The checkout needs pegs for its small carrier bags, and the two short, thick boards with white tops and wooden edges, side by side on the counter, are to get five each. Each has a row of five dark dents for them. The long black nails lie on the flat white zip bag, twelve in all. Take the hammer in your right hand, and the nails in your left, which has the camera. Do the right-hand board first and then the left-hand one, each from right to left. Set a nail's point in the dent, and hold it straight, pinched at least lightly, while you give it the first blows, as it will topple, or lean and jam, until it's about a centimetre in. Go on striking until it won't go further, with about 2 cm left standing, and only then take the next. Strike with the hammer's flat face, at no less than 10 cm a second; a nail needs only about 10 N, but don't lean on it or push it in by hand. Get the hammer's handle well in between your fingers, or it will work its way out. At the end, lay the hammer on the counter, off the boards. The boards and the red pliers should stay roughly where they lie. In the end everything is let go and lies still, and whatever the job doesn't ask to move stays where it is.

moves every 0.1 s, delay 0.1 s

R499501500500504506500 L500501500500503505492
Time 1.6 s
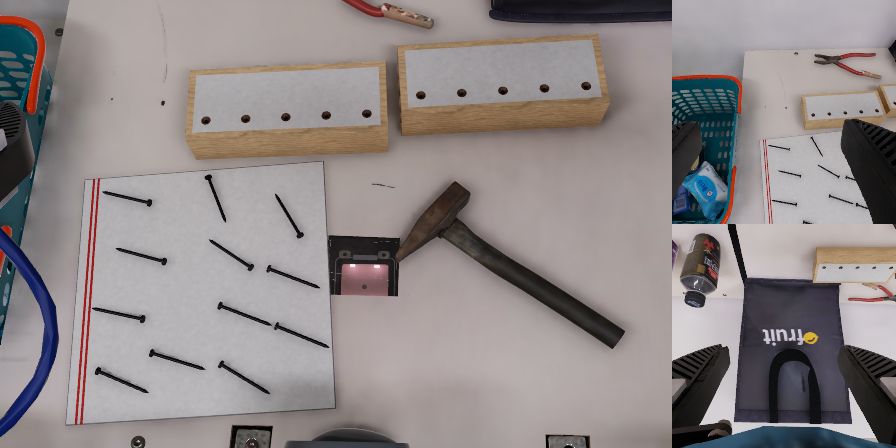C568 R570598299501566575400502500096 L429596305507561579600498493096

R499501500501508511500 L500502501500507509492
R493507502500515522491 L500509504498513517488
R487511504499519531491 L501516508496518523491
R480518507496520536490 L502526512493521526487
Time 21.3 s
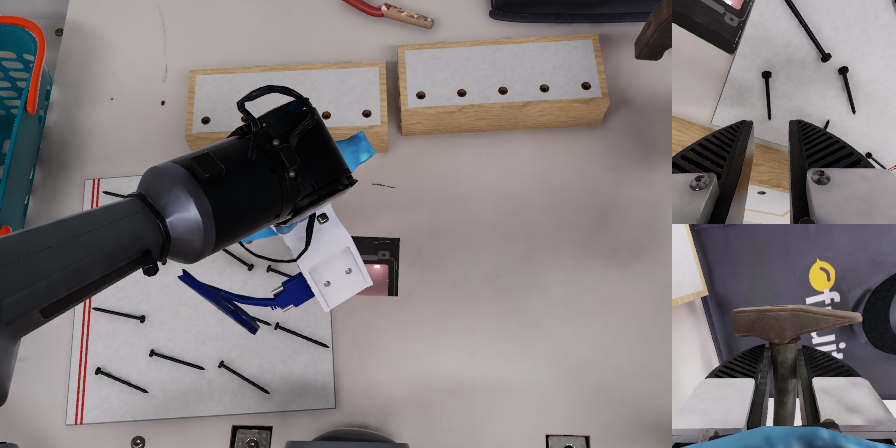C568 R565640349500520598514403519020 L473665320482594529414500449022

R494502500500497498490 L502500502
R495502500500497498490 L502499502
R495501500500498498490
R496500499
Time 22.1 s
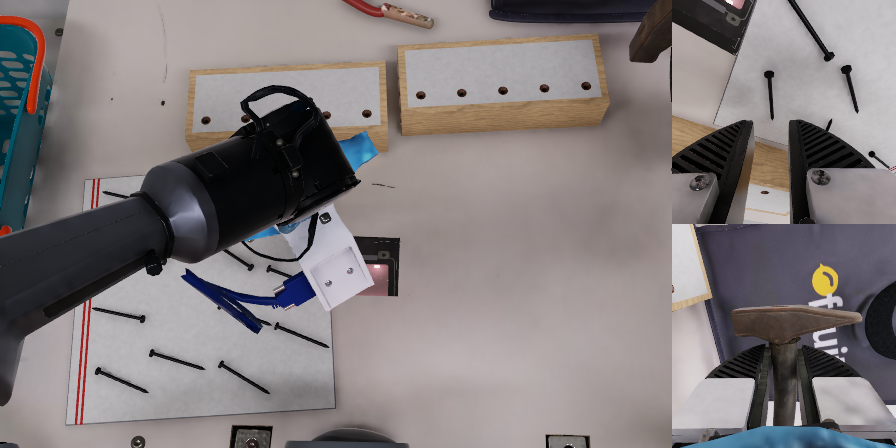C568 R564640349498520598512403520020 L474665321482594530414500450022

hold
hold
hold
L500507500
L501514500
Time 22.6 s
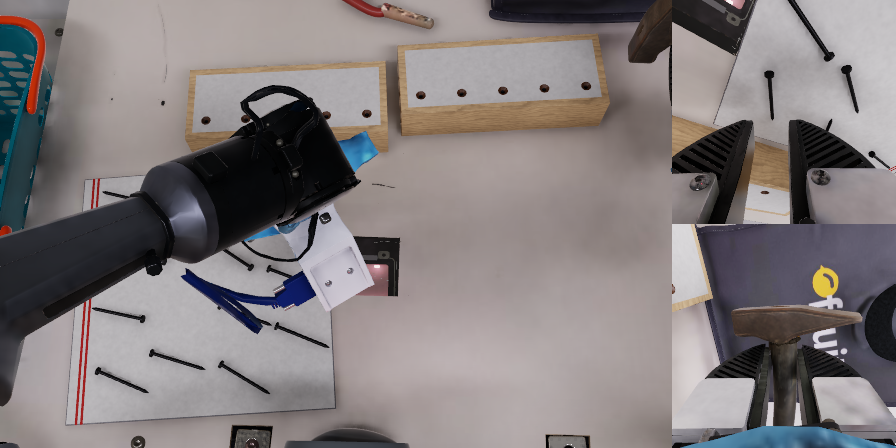C568 R563640349498520598511403520020 L474665321483594530413500450022

L501521500500500500492
L499526499499500500492
L499523498499499500493
L498519498
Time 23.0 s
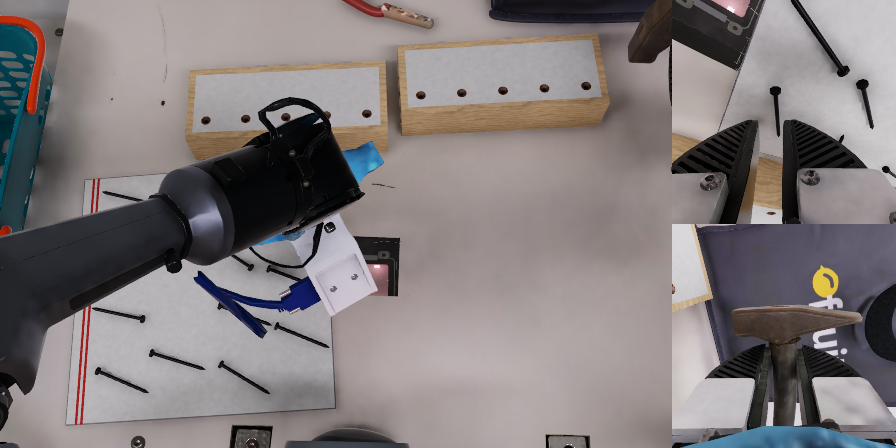C568 R563640349498520598511403520020 L475670321483594530413500452015

L497513499
L496509498
L496505498
L496504498
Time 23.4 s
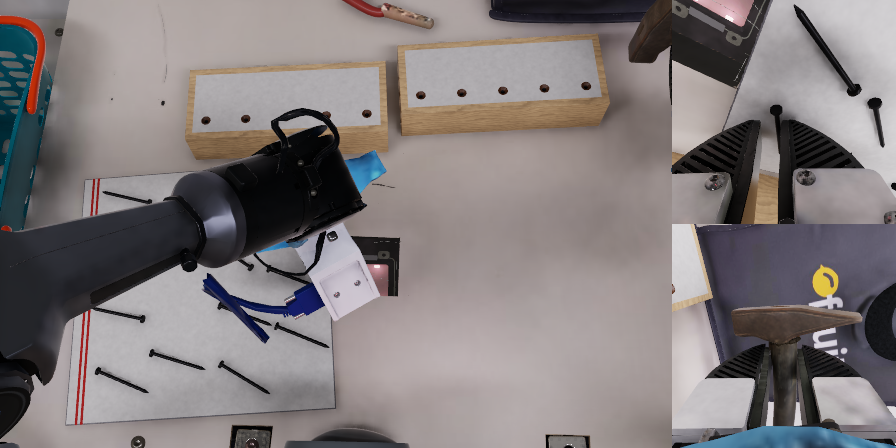C568 R563640349498520598512403520020 L475675321484594530412500452012

L495503498
L495503497
L495503497
L496503498500499501488
L496503497500499501488
L495503497
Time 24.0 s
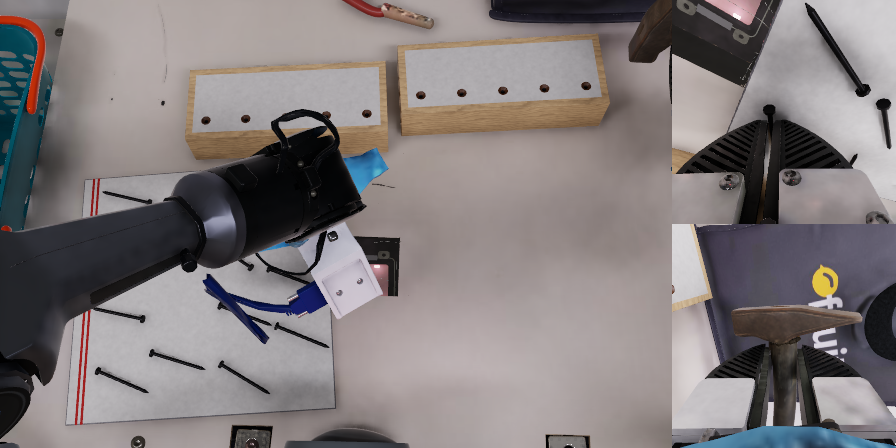C568 R563640349498520598512403520020 L476675322485594531413503451002

L494503496
L495503496
L495503496
L495503496
L495503496
L497492497501499498499
L499481498505498494499
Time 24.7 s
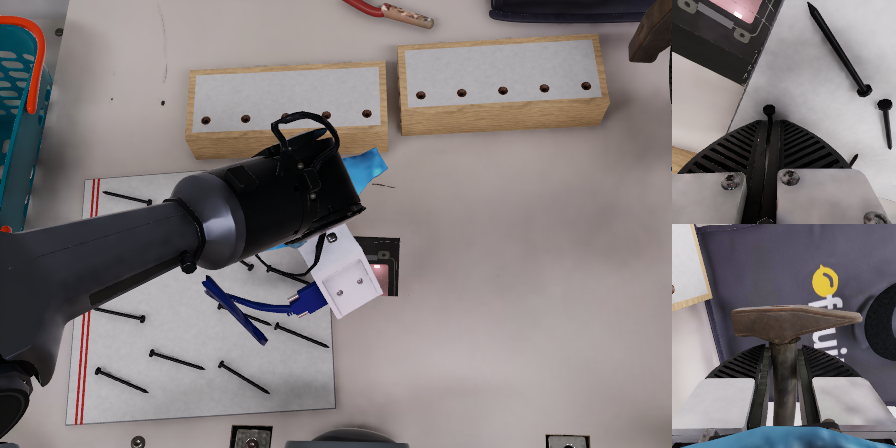C568 R563640349498520598512403520020 L476675322486594532413503451001

L508469502511492484499
L520459509517487474499
L531458515518483466499
L536461516516482463499
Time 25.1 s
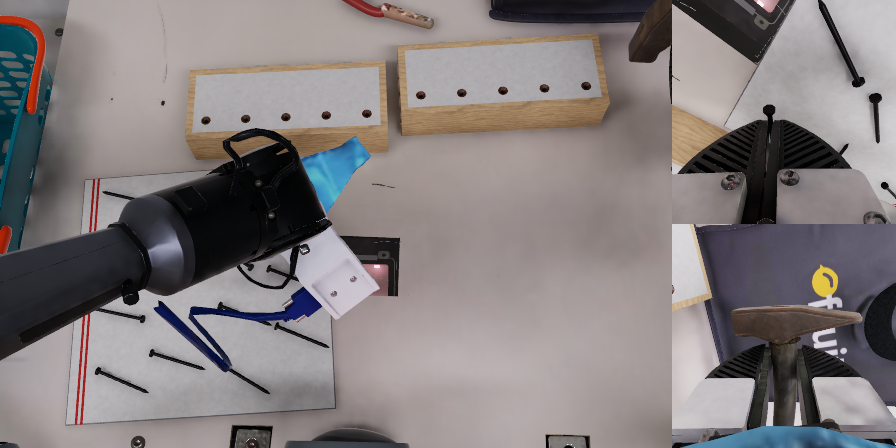C568 R563640349498520598512403520020 L477667322497592540420522443001

L539466517512481461499
L540468517510481460499
L541470519506481459499
L542470519503482459499
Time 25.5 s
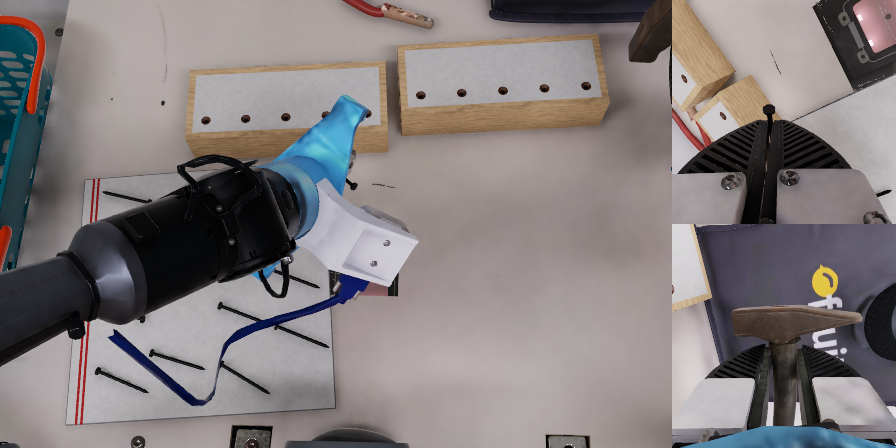C568 R563640349498520598512403520020 L488660326522582552450556434001

L543472520499483458499
L543475519496484458499
L543480519491485459499
L544482519488487459499
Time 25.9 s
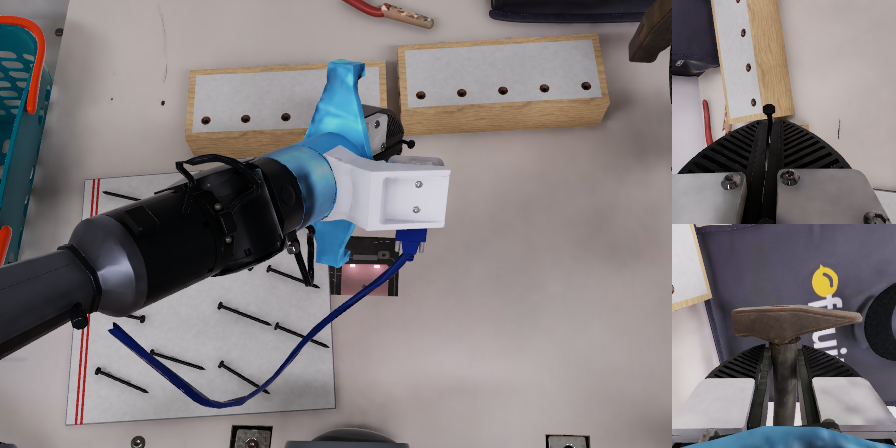C568 R563640349498520598512403520020 L501654331544569557492566426001

L544482521486488459499
L545480522484489458499
L545481521481491460499
L546483520480494461499
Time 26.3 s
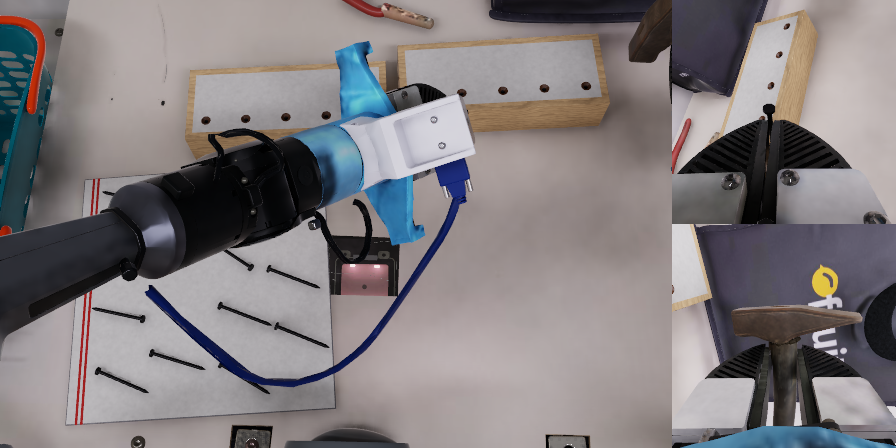C568 R563640349498520598512403520020 L514653336562557553529546416001

L542487519479495464499
L538489518479497467499
L530492515485498476499
L524494512491500484499
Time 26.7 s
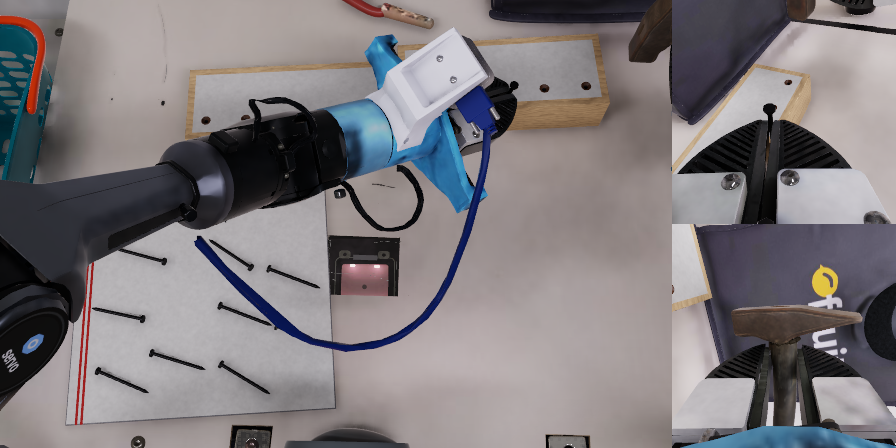C568 R563640349498520598512403520020 L526655341577546544545510411001

L516492509497500491499
L510488507500500495499
L506486506502500496499
L505485505503500496499
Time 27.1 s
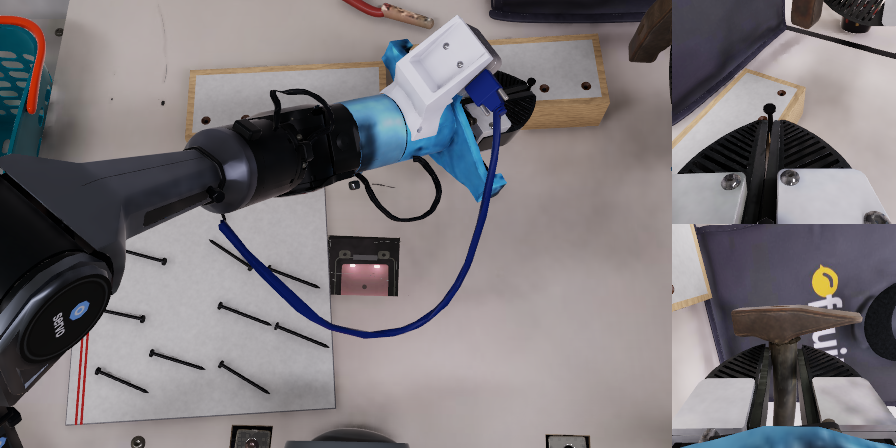C568 R563640349498520598512403520020 L530657342580543542546500411001

L504486505503500497499
L504486505502500497499
L504488504502500497499
L502491503
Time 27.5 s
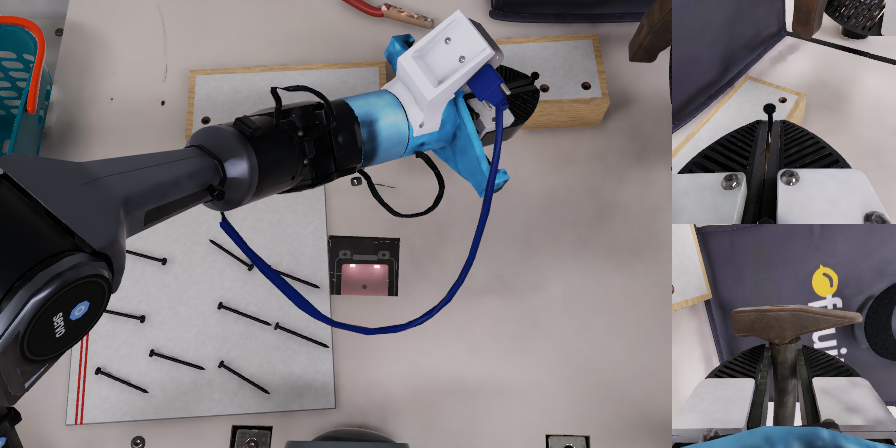C568 R563640349498520598512403520020 L531655343581542542546500411001

L501495501
L500497501
L499497501
L499498501
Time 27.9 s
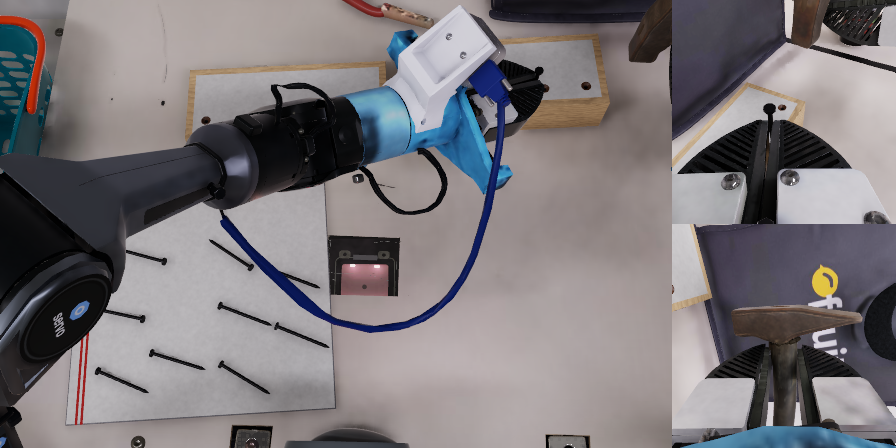C568 R563640349498520598512403520020 L532654343581540542546500411001

L500498501
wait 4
R500498500 L506499502
R500496500 L513499505
R499491500501499500490 L524501510
R497488501 L533508511
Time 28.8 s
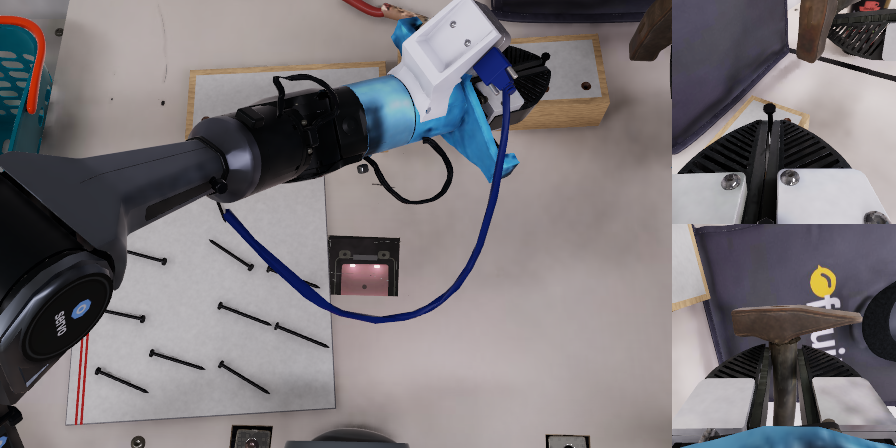C568 R563639349498520598512403520020 L534651346582538543546501411001

R493486502 L533514509498500502499
R490485503501498499490 L529516506499501503499
R486487505 L519517503499501503499
R483490506501499499490 L512516501499500503499
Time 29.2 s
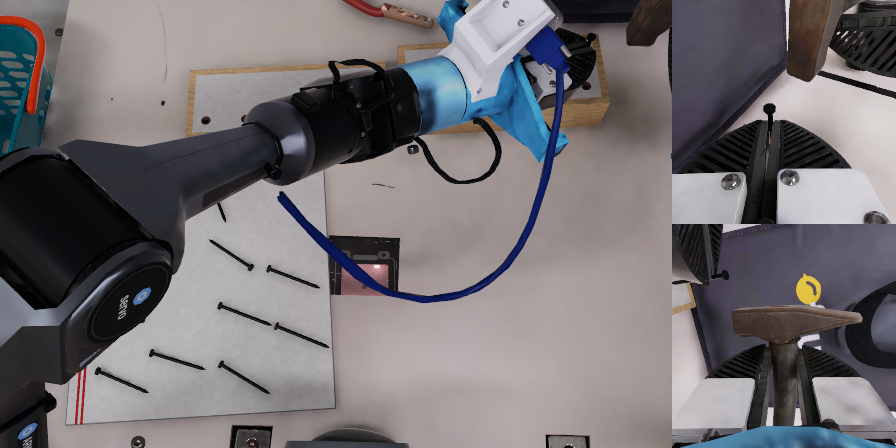C568 R561634350497518598511402518020 L544651350582537544546501411001

R481493507 L506516499499500503499
R482496507501499499490 L504515498
R486500506 L503516497
R489504505 L502516497
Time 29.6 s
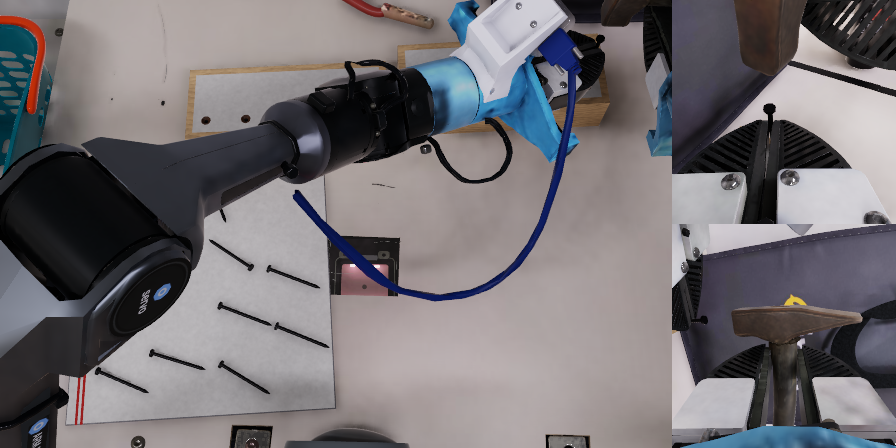C568 R555631352496516599511402516020 L546653350582537544546501411001

R494504503 L502515497
R498502503 L502515496
R504545494494502500490 L503513495
R508588486487503500490 L503512495
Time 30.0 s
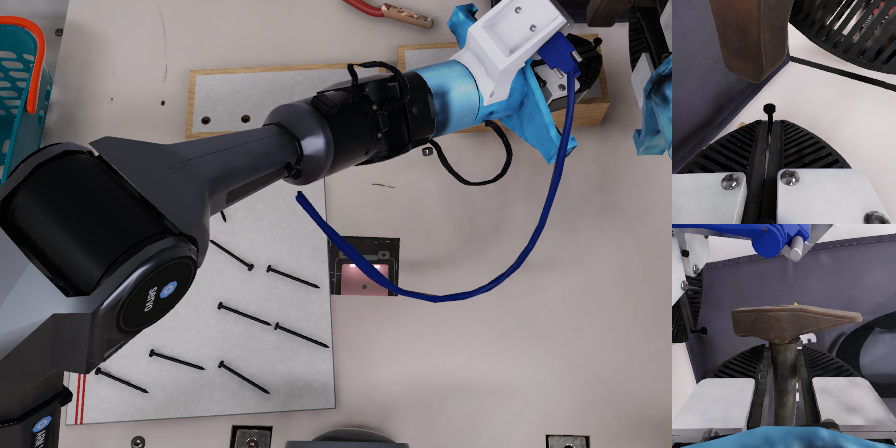C568 R553632353496517598510402517020 L545655351581538544547502412001

R503537493494501500490 L503511495
R495466503504498500490 L503510494
R493460504503496496490 L504504495
R496470505504498498490 L504504495
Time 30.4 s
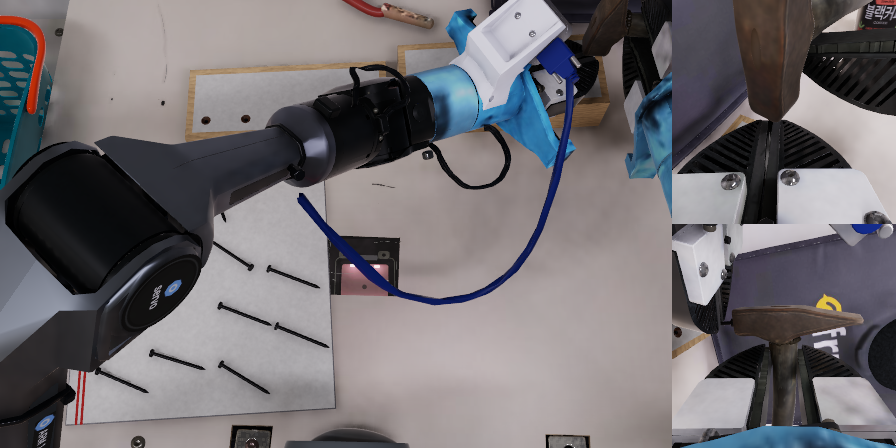C568 R553638352497520598512403520020 L545657351581539544547502412001

R503534494495500499490 L503506496
R508592483485502500490 L502508497
R503543491492501500490 L501507499
R496468503503498500490 L500506499
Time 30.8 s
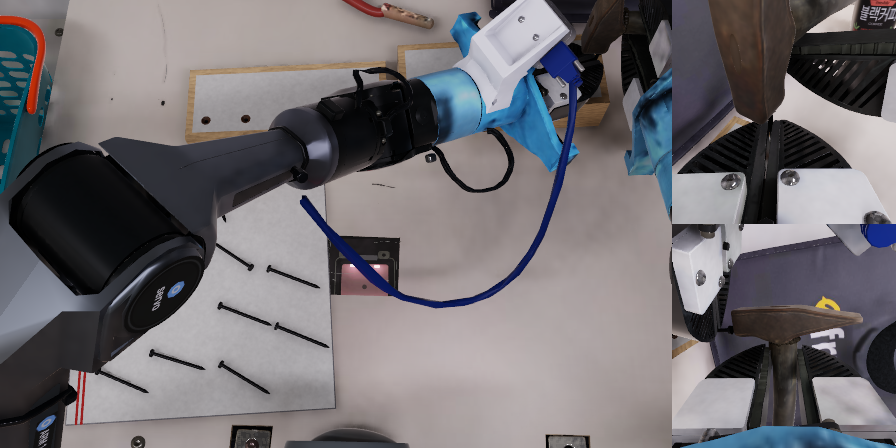C568 R554641353497520598511403520020 L546657350581539543546502411001

R494464504502497496490 L500506499
R495472504503498497490 L500506499
R503534493495500499490 L500508499
R509592483484502500490 L500510499
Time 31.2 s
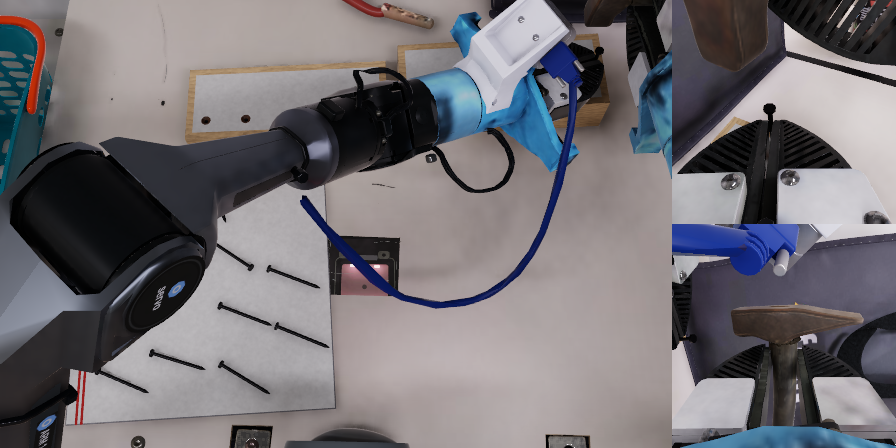C568 R553633354496516599510402516020 L546657350582538543546502411001

R503543492492500500490 L499510499
R495469503503498500490 L499509499
R493467503501497496490 L499509499
R496474504502498497490 L499509499
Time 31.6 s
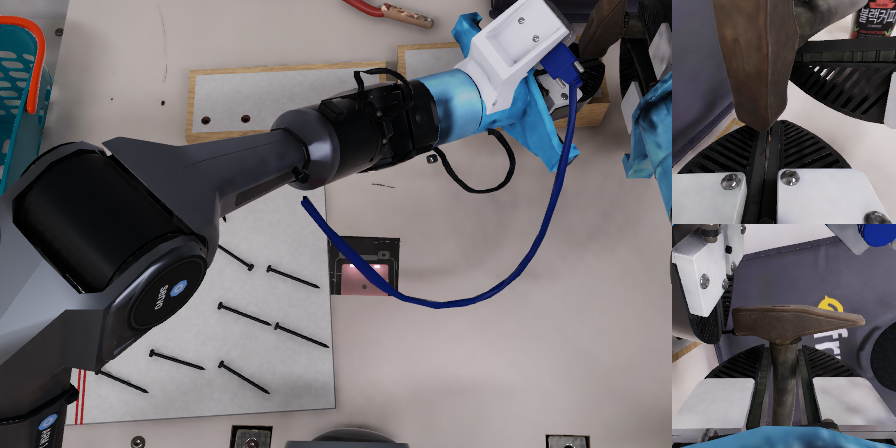C568 R553639353496520598512403520020 L547657350582538543546502411001

R504535493494501499490 L499511499
R508591483484502500490 L499513499
R503542491492500500490 L499512499
R495469503503498500490 L498511499
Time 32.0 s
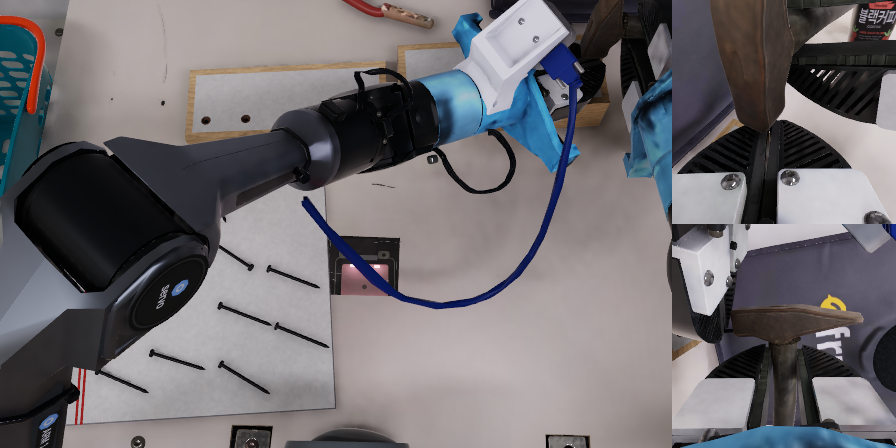C568 R554643353498519598512403519020 L547657350582537543546502411001

R493470502500496496490 L498511499
R495476503502497497490 L498512499
R499491501 L498512499
R500503499 L498511499
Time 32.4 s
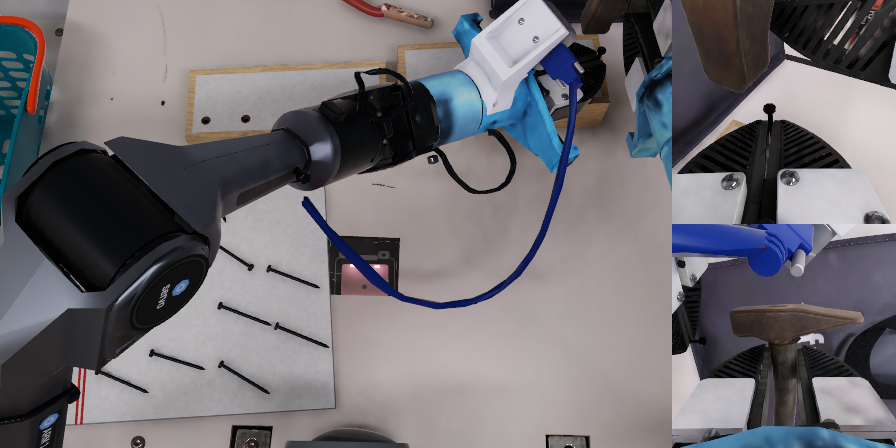C568 R552634354496517598511402517020 L547657350582537543546502411001

R500505499 L498510499
R501504499 L498510499
R501503500 L498510499
R500502500 L498509499
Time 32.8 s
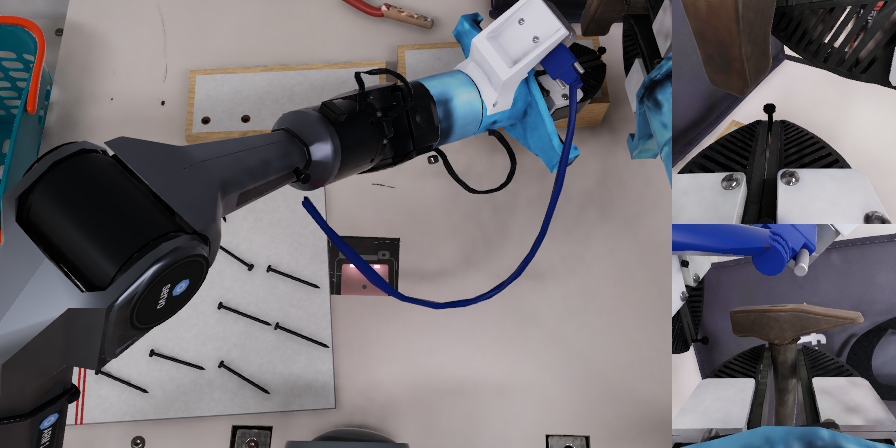C568 R552635354495518598511402518020 L547657350582537543546502411001

R500502499 L498509499
R500502499 L498509499
R500496500501502500490 L498509499
R501490501503503499490 L498509499
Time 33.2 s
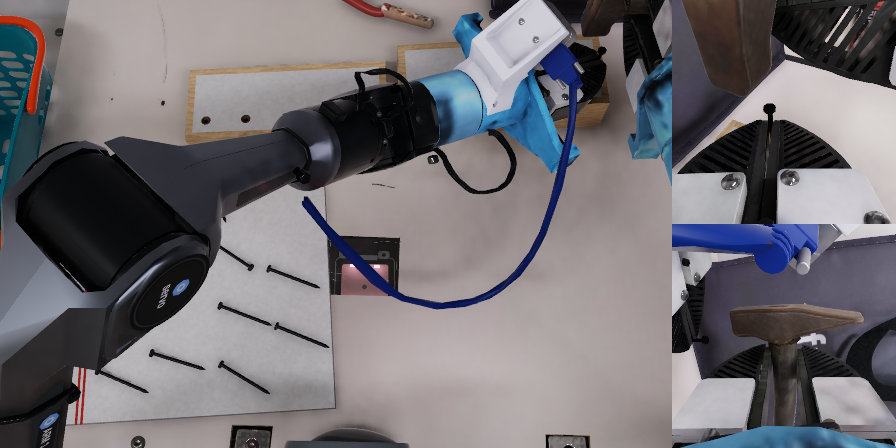C568 R553635354495518598510402518020 L547657350582537543546502411001

R502490501503503500490 L498509499
R501490501504502501490 L498509499
R505537493496502501490 L498505499
R510585484489504502490 L497501499
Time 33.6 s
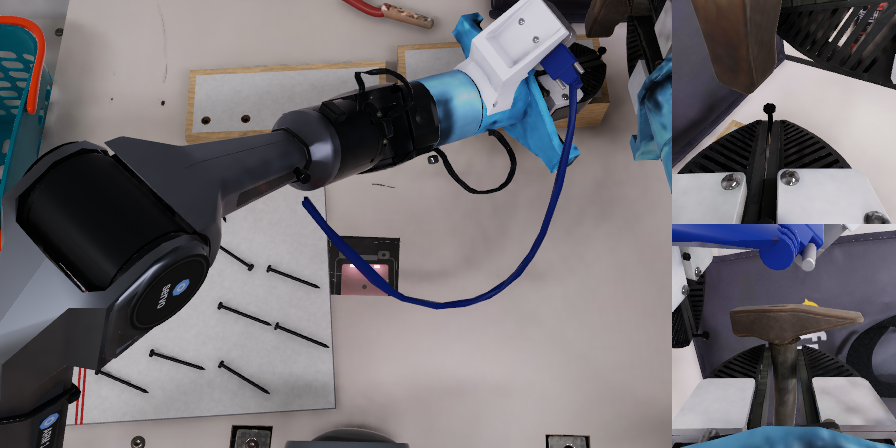C568 R553635353498518598509402519020 L547657350582537543546502411001

R503532493496501502490 L497502499
R500500500500500500490 L500500500500500500499
R500500500500500500490
hold
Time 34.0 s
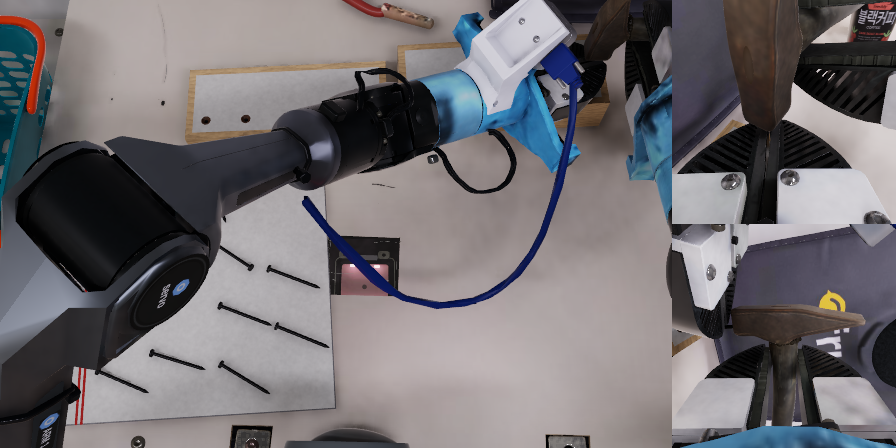C568 R555642352499520598510403520020 L547657350582537543546502411001

hold
R499494500
R500486500
R500480500 L500497499
R500474501 L500494500
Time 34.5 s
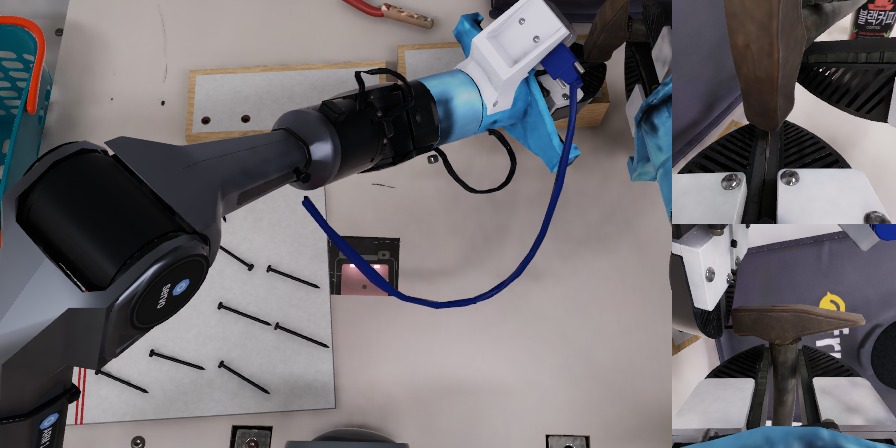C568 R554641352498521598510403521020 L547657350582537543546502411001

R507478501 L500491500
R513484499 L500487500
R518492498 L499486500
R518497497 L498486499
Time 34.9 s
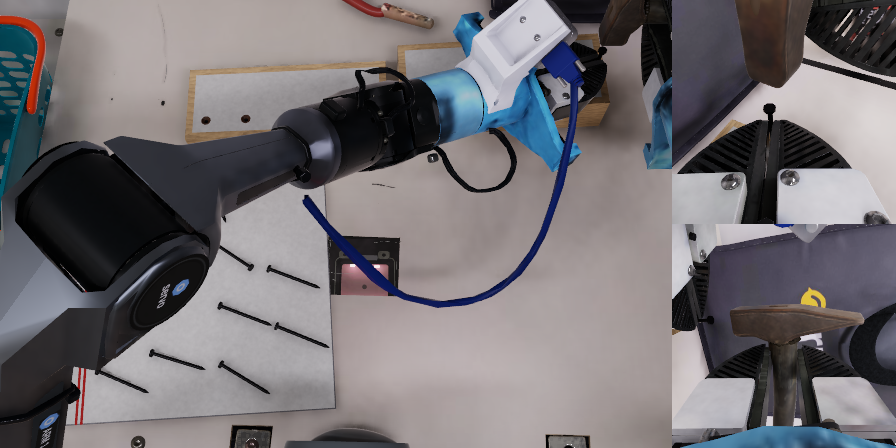C568 R557635352499520598510403520020 L547657350582538543546501411001

R514506497 L493485498
R511512497 L487484497500499500499
R507514499 L476483493
R504514501 L467480492
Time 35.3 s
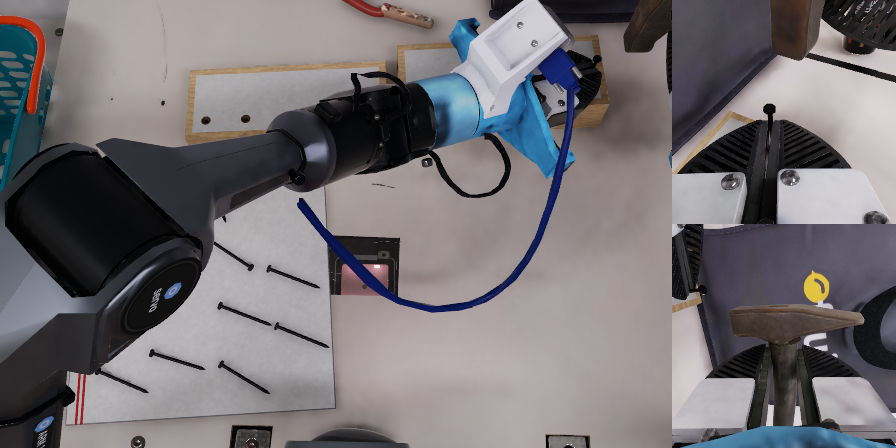C568 R562638350499521598510403521020 L545658348582540542545501411001

R502509501 L465482493501499499499
R501504501 L466483496
L475483498503500498499
R501499501 L482483499503500498499
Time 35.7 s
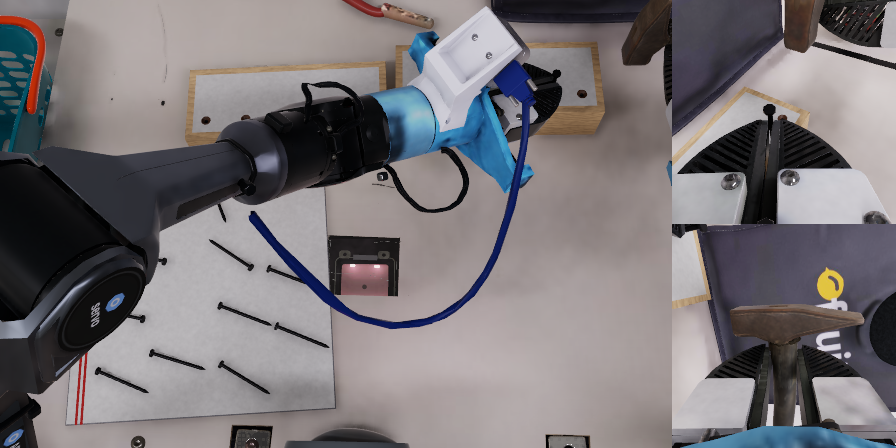C568 R562641350499522598510403522020 L535657344581542541546499411001

R501499501 L490482501503500498499
L494482502503500498499
L496482503503500497499
L496482504504500497499
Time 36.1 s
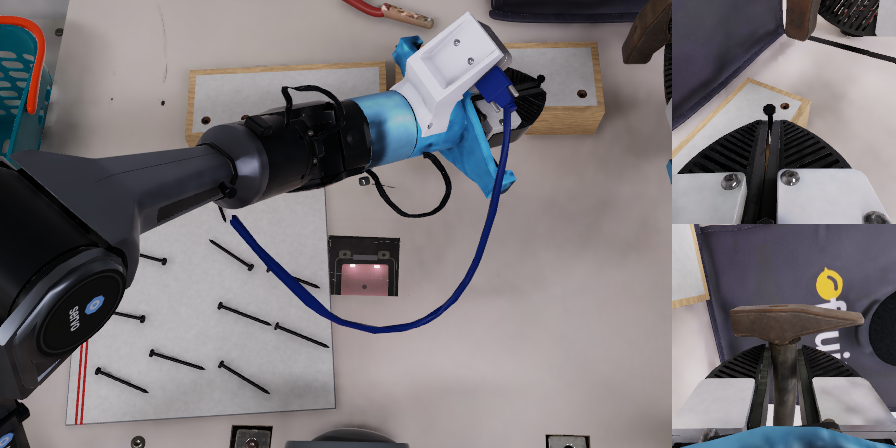C568 R563641350499521598510403521020 L533657343581543541545500411001

L497482504503500497499
L497482504503500497499
L498483504503499497499
L500485503503500497499
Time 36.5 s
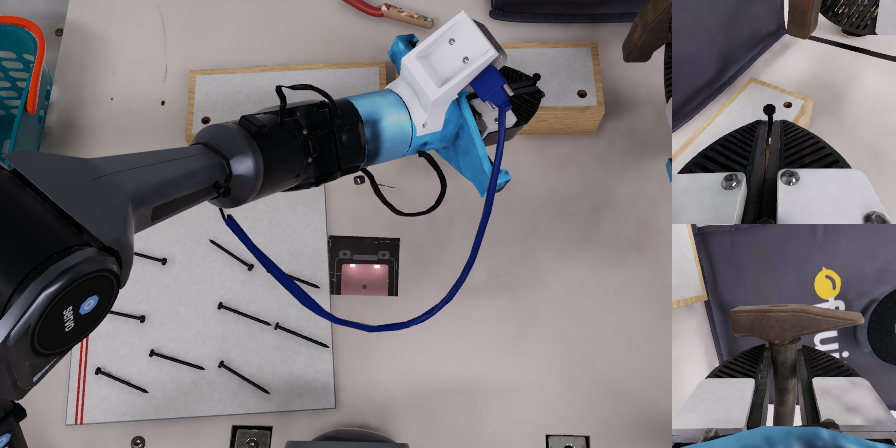C568 R563641350499520598511403520020 L531656344581542542546501411001

L502489502
L502493501
L502496501
L501497501
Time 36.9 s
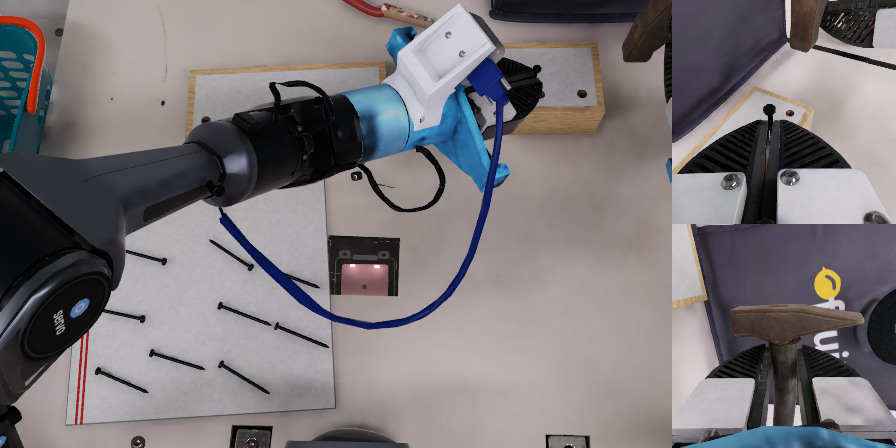C568 R563641350499520598511403520020 L531654344581540542546501411001

L501497501
L501498501
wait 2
R500496500 L507499502
R500493500501499500490 L513499503500499500499
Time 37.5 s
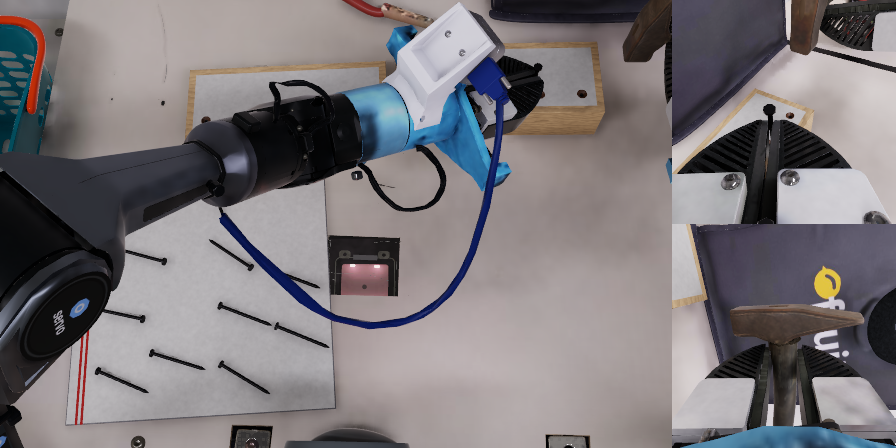C568 R563641350499520598511403520020 L532653344582539542546501411001

R497487500502499499490 L523502506
R495481501 L531509505498498502499
R488478501503498498490 L531515504497497503499
R483477502504498498490 L527518503497497503499
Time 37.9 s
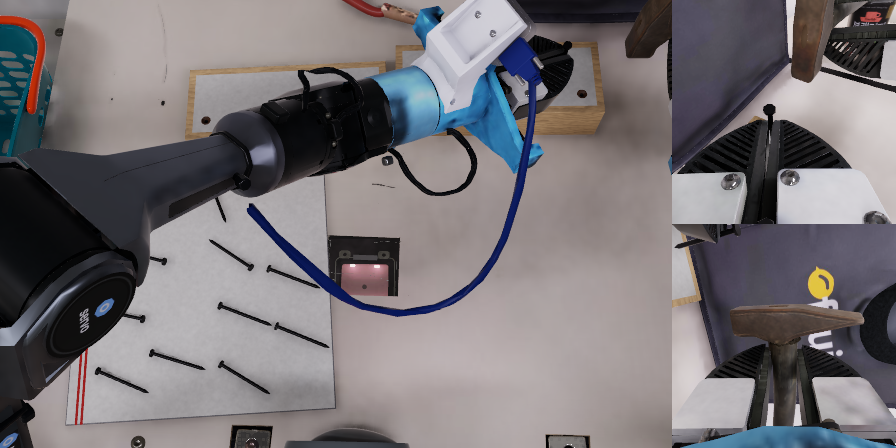C568 R562638350499519598511402519020 L539650347582537544547502412001

R478480503504498498490 L518518502497497502499
R475484503503499499490 L511518500498497503499
R479489503503499499490 L505516499498498503499
R484492502 L503514498498499503499
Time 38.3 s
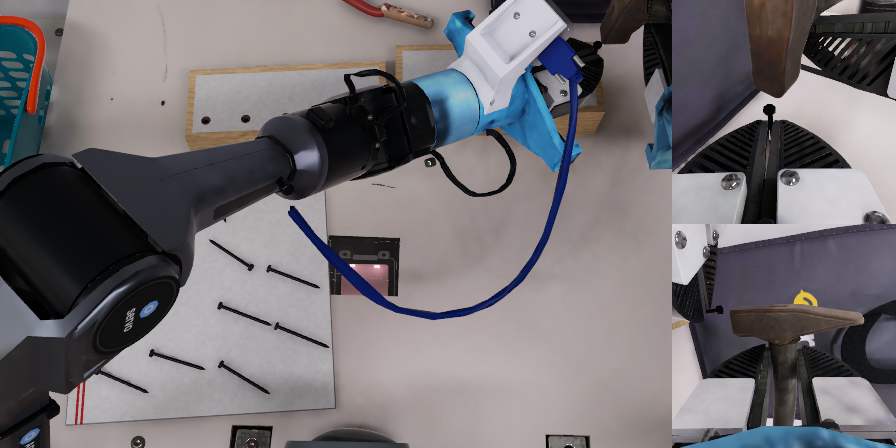C568 R556634351498516599509402516020 L545652348581537546550501413001

R491493503 L502512498
R496494503 L502512497
R497494503 L501512497
R498494503 L501512497
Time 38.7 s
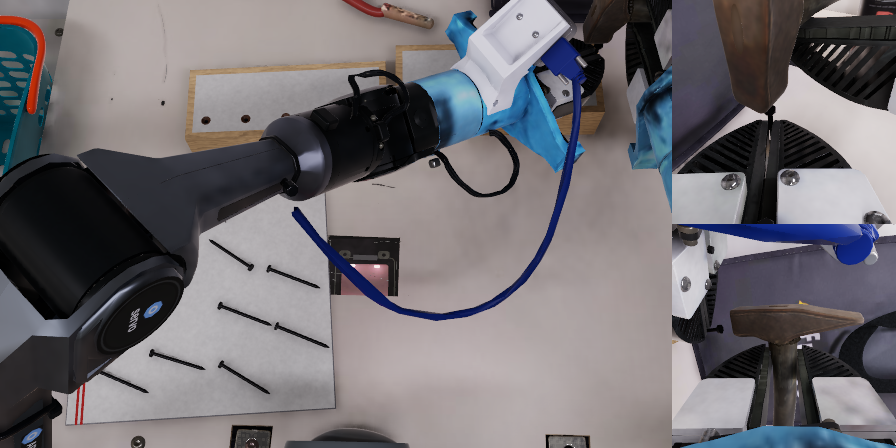C568 R552634351497516599510402516020 L545653348580538547550501414001

R498494503 L501510497
R498494503 L501507498
R498495502 L501503499
R498497501
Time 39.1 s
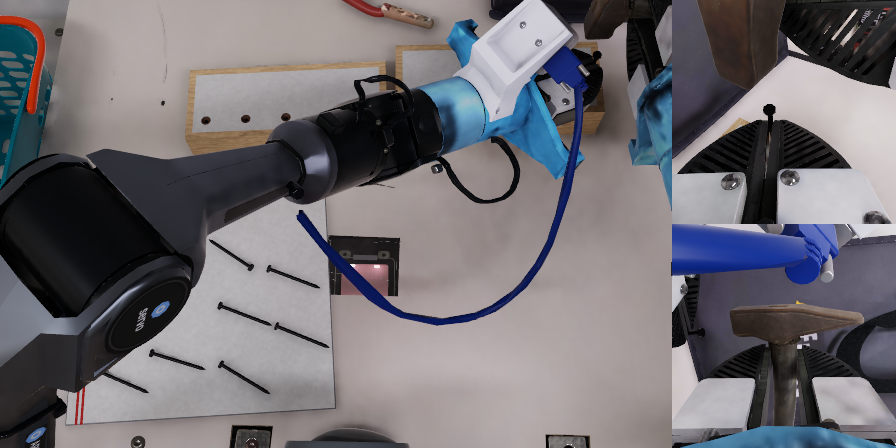C568 R552633351497515599509402515020 L545656348579540546550501414001

R499498500
R499499500
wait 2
R499499500 L500502499
R499498500 L500504497
L500505498
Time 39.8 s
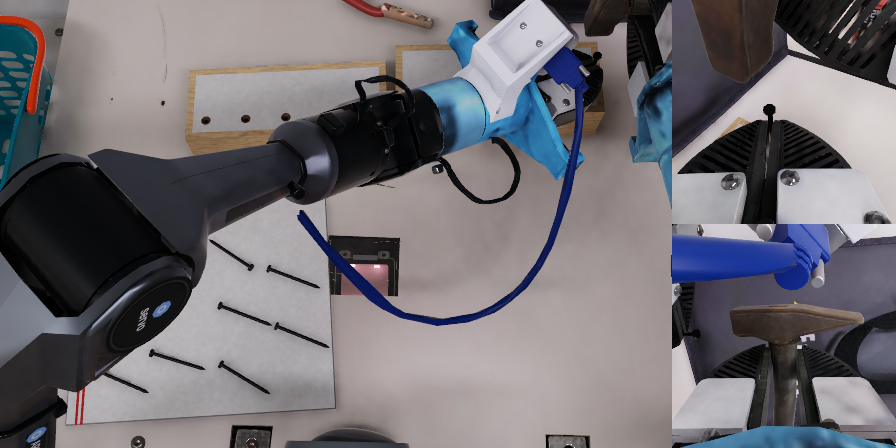C568 R552632352497514599509401514020 L545656348579540547550501414001

L500506498
L500507497
L500507497
L500505497
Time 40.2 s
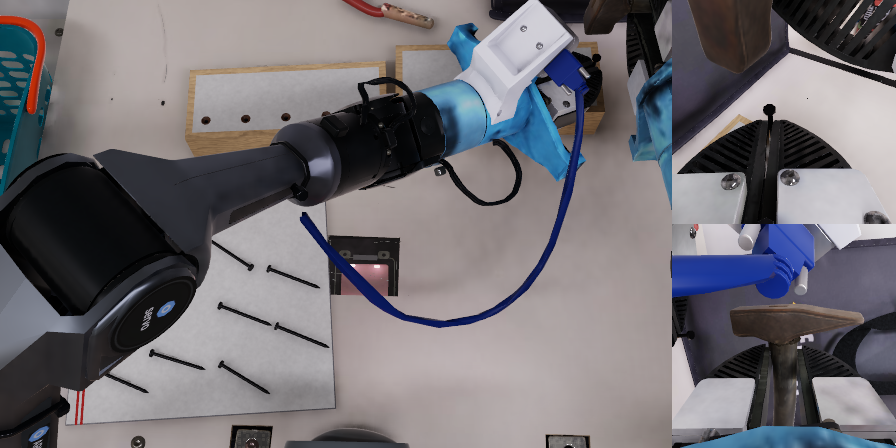C568 R552632352497514599508401514020 L545657348579540547551501414001

L500504497
R505544492493501500490 L500504497
R510588484486503500490 L500504497
R505537492493501500490 L500504497
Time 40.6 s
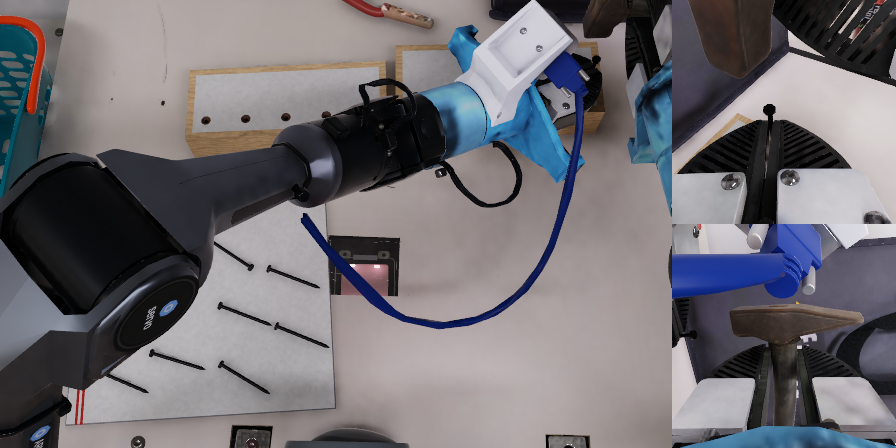C568 R553637351498516599508402516020 L545657348579540547551501414001

R496466503503499501490 L500504497
R494461504503498498490 L500504497
R497471504504499499490 L499504498
R506535493495502500490 L499505499
